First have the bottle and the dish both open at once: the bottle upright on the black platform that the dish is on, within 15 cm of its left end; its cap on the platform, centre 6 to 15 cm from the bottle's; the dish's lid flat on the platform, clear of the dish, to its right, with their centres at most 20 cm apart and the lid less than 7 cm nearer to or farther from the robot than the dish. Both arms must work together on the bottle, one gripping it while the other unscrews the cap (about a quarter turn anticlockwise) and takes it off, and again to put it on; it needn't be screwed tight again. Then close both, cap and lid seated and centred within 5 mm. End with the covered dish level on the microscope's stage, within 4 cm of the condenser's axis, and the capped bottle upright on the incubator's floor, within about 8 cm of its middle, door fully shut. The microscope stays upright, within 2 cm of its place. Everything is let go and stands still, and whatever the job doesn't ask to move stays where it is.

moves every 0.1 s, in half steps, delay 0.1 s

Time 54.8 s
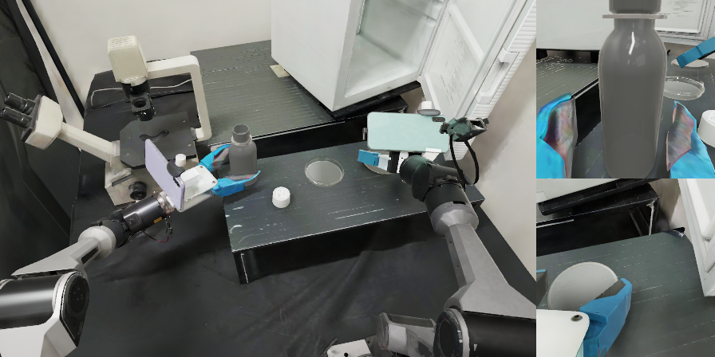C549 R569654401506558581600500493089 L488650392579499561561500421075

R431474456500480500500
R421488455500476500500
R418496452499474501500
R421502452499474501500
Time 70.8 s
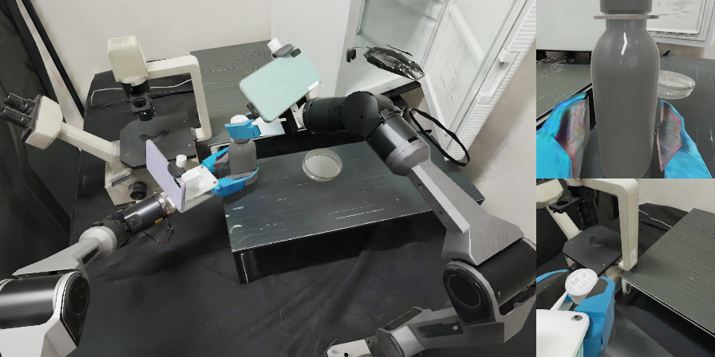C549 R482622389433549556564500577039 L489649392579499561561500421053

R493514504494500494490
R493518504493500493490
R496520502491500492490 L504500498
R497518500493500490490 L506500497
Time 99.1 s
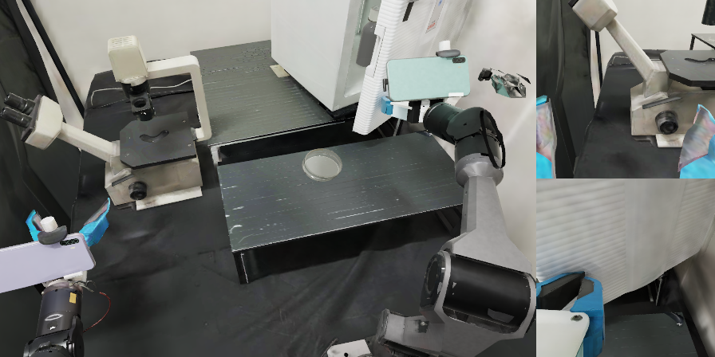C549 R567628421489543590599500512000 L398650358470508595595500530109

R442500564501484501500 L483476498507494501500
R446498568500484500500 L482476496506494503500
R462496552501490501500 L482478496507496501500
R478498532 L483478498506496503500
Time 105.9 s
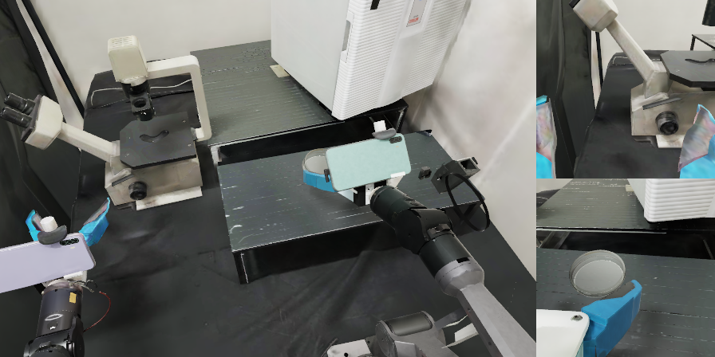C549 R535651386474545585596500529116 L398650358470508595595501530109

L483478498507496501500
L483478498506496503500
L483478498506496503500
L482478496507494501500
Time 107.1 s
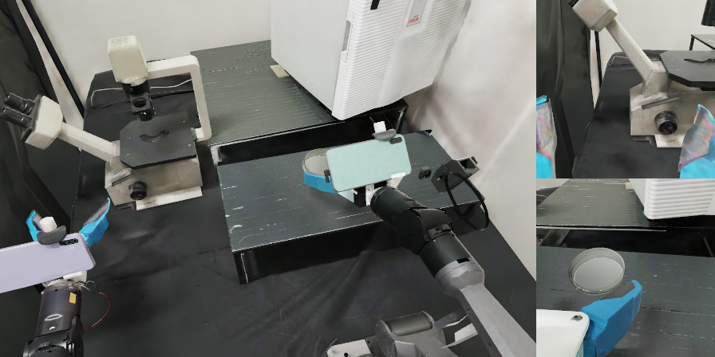C549 R536651385474546585596500529116 L398650358470508595595500530109

L482478496506494503500
L482478496506496503500
L483478498507496501500
L482476496507496501500
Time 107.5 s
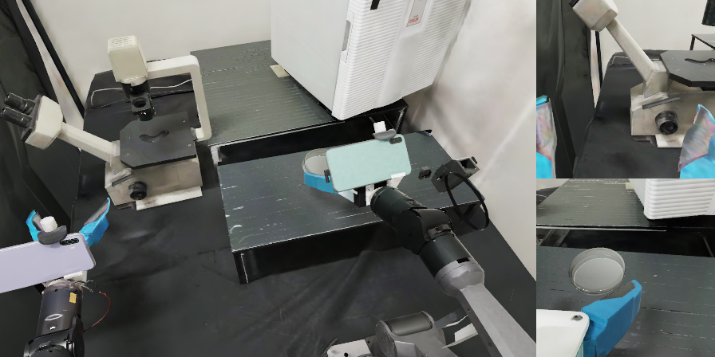C549 R536651385474546585596500529116 L398650358470508595595500530109

L483476498507496501500
L483476498506494503500
L483476498507494504500
L482476496507494504500
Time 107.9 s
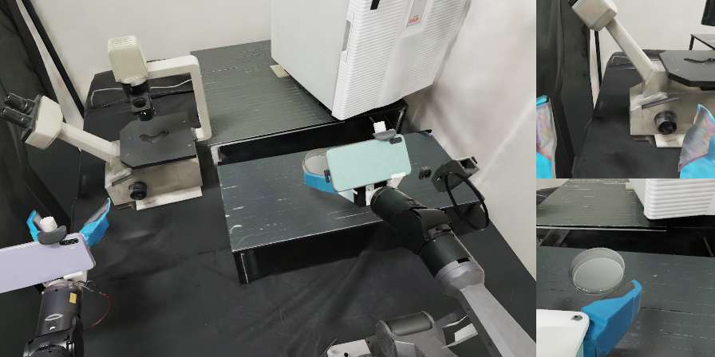C549 R536651385474546585596500529116 L398650358470508595595500530109

L482476496507496501500
L483476498507496501500
L482476496507496501500
L482476496507496501500
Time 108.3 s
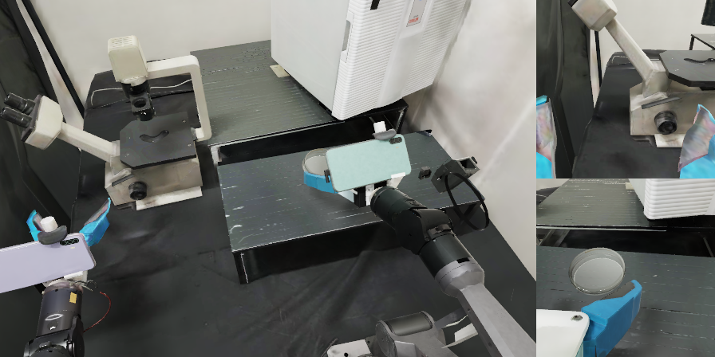C549 R536651385474546585596500529116 L398650358470508595595500530109

L482476496506494503500
L483476498507494504500
L482476496507494504500
L482476496507496501500
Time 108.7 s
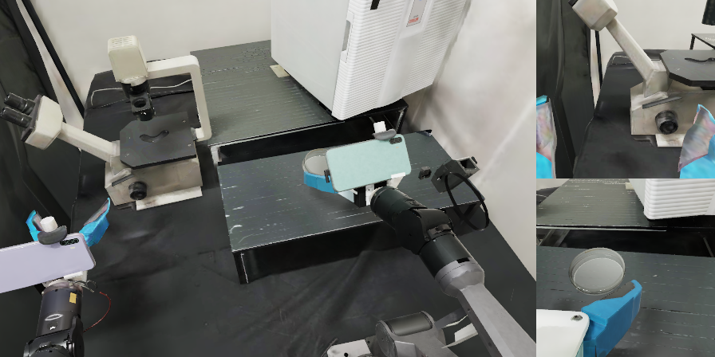C549 R536651385474546585596500529116 L398650358470508595595500530109

L483476498507496501500
L483476498507496501500
L483476498507496501500
L482476496507494504500
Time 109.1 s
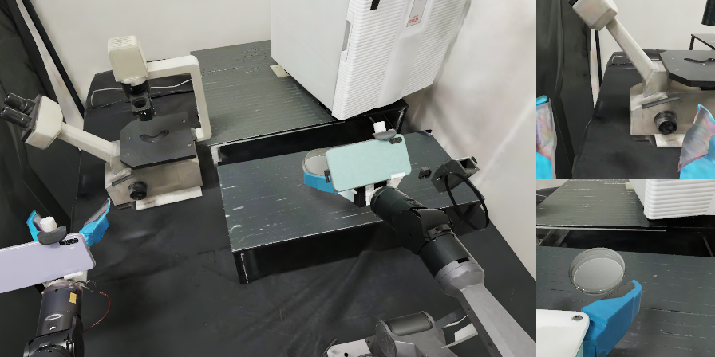C549 R536651385474546585596500529116 L398650358470508595595500530109

R497502506504500501500 L483476498507494504500
R495506511509502503500 L482476496507494504500
R493510521517502505495 L482476496507496501500
R489514529524502509495 L483476498507496501500
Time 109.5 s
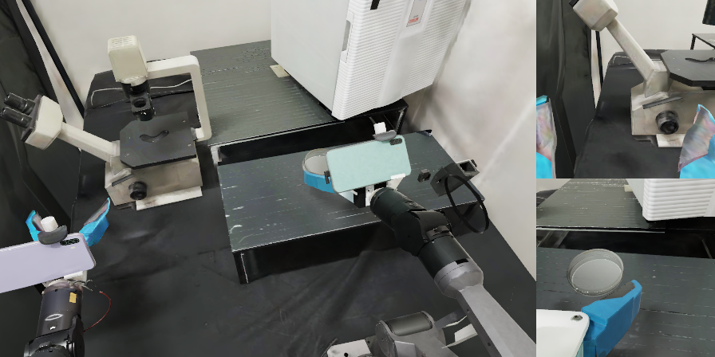C549 R536652386475544586596500528115 L398650358470508595595501530109

R492510523519502507492 L483476498507496501500
R492508526519502507492 L483476498507496501500
R491510524516500507492 L482476496509496503500
R491512524516500507493 L482476496509496503500
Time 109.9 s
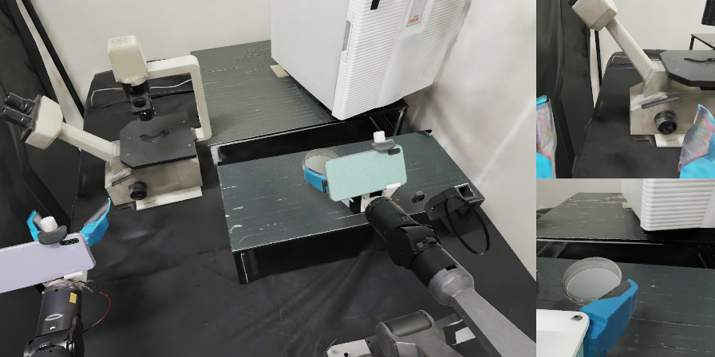C549 R535653390475532591596499527104 L398650358470508595595500530109

R492510514511500505500 L483474498507494504500
R490508513511498505492 L483480498506496503500
R490510513511498505492 L483480498506494503500
R488510516511498505500 L482482496506494500500
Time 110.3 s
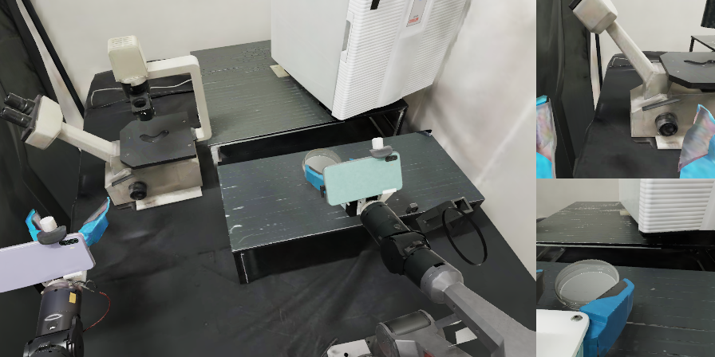C549 R534655393475526593597499526093 L398649358470507595595500530109

R489510514511500505500 L482482496504496501500
R492506512510500504500 L482482496504496501500
R494504506506500503500 L482482496504496501500
R497504503 L483480498506494503500
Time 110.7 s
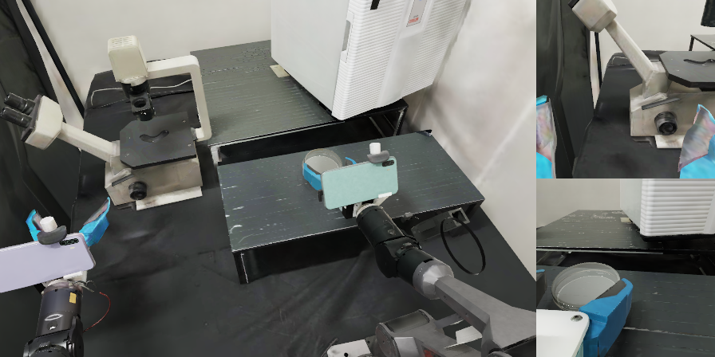C549 R533655395475520595597500526091 L398650358470508595596500530109

R497506500 L482478496506494503500
R497508500 L482476496506494503500
R497508500 L482478496507496501500
R497508500 L482478496507496501500
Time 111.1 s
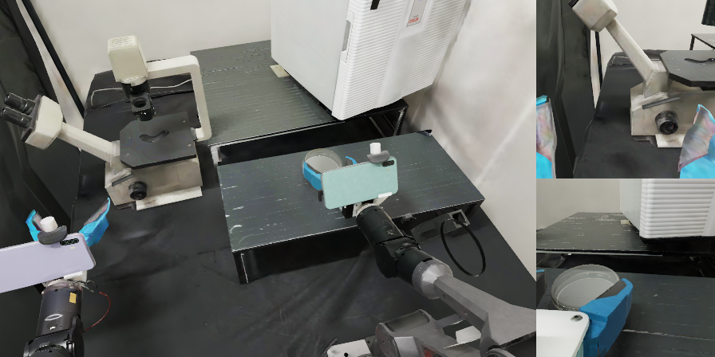C549 R533655396475519595597500526091 L398650358470508595595501530109

R497508500 L482476496507494501500
R496508499 L483476498507494501500
R496508499 L482476496507494504500
R497508500 L482476496506496503500
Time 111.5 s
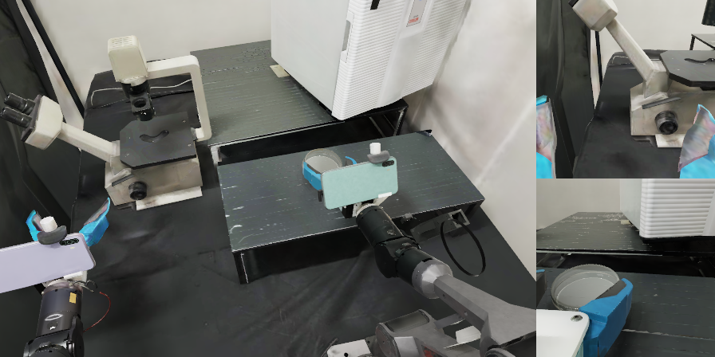C549 R533655396475519595597500526091 L398650358470508595595500530109

R497508500 L483476498506496503500
R497508500 L483476498507496501500
R499508499 L483476498507496501500
R499508499 L482476496507494501500
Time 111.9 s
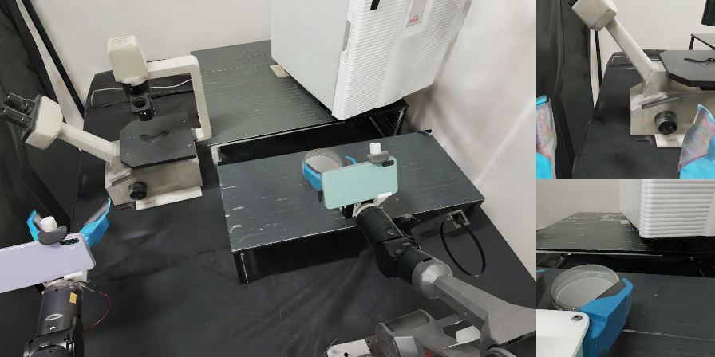C549 R533655396475519595597500526091 L398650358470508595595500530109

R494510506 L482476496507494501500
R492514512 L480476498507494504500
R489514517 L482476496507496504500
R489510520 L483476498507496504500
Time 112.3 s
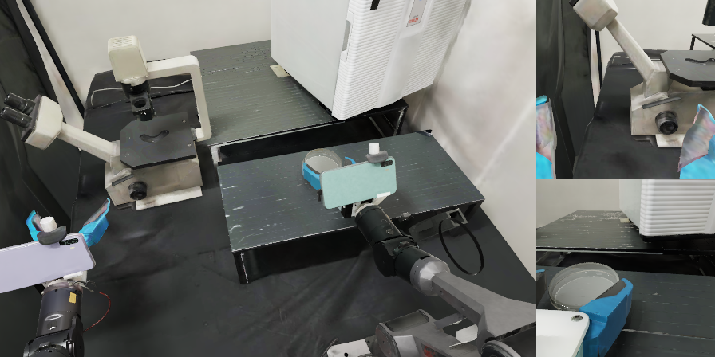C549 R533657397475520595597500526091 L398650358470508595595500530109

R490502516 L483476498507496501500
R490496516 L483478498507496501500
R492494517 L483478498507496501500
R492494514 L483476498507494501500
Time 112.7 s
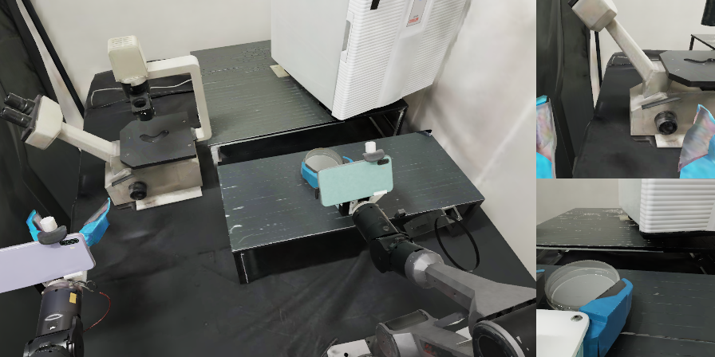C549 R532658399475520595597499526091 L398650358470508595595500530109

R489494514 L483476498506494503500
R492494517 L482476496507494504500
R492494514 L482478496506496503500
R493496510 L482478496507496501500
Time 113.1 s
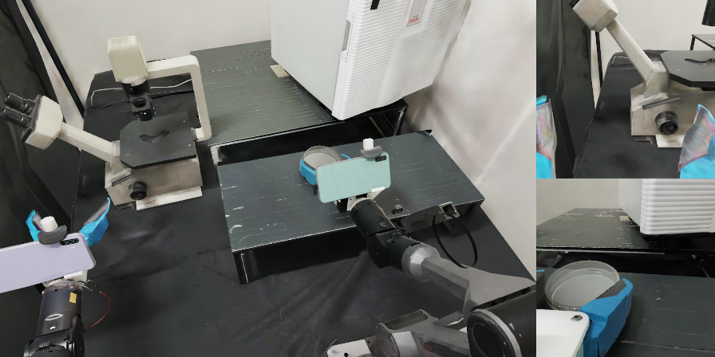C549 R532658401475521595597500526091 L398650358470508595595500530109

R494496506503502503518 L482478496507496501500
R496496504503502503518 L483476498507496501500
R497496503503500503508 L483476498506494503500
R497498503 L483476498506494503500
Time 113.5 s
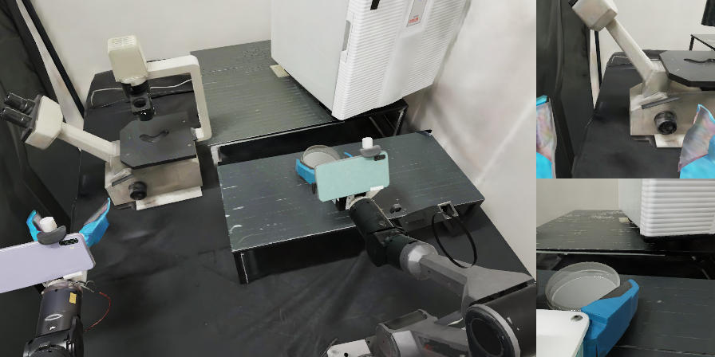C549 R531657402475520595597500525108 L398650358470508595595500530109

R496500502 L482476496507494504500
R496502502 L482476496507496501500
R496502502 L483476498507496501500
L482476496507496501500
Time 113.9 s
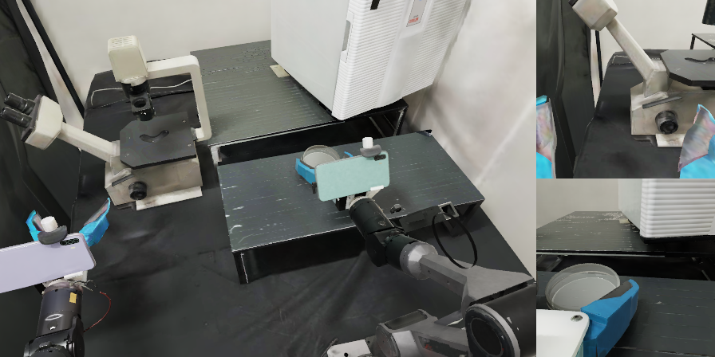C549 R531657402475519595597500525108 L398650358470508595595500530109

L482474496509496503500
L483474498507494504500
L483474498507494504500
L482476496507494504500
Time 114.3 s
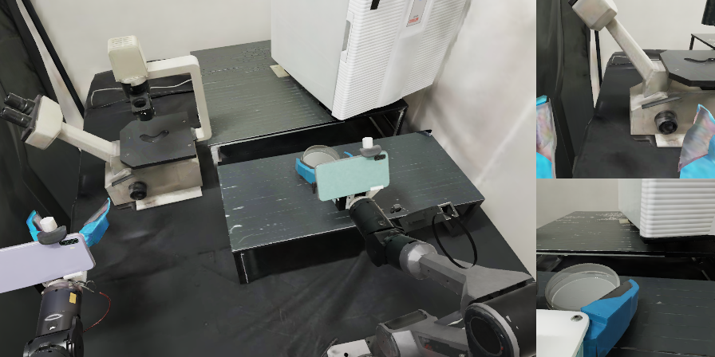C549 R531657402475519595597500525108 L398650358470508595595500530109

L482476496507496501500
L483476498507496501500
L483476498507496501500
L483476498507496501500
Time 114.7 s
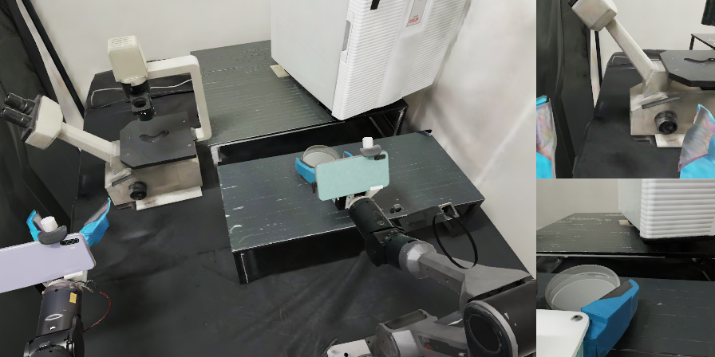C549 R531657402475518595597501525108 L398650358470508595595500530109

L482476496507494501500
L482476496507494501500
L480476498507494504500
L482476496507496504500
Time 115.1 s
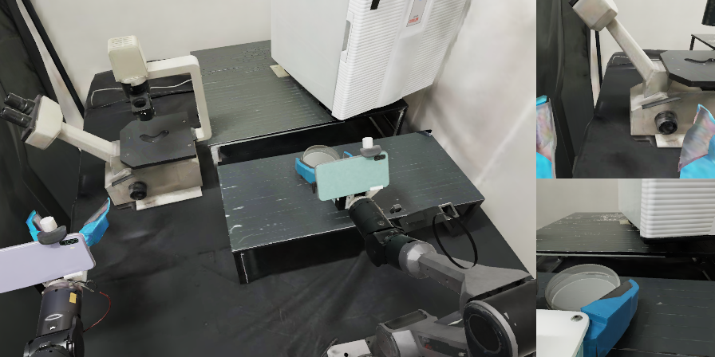C549 R531657402475519595597501525108 L398650358470508595595500530109

L483476498506496503500
L483476498507496501500
L483476498507496501500
L482476496507496501500
